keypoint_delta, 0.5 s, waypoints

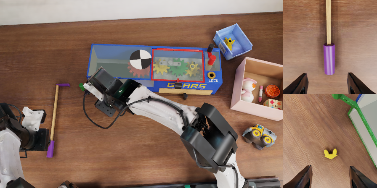R -142 791 290, -41 88 24, 51 0 86, 44. L -350 796 146, 0 99 11, 100 0 2, 45. Camera 885, -1 93 37, 100 1 0

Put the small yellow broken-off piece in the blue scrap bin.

R507534504508503489493502487 L500500500504500500495500500
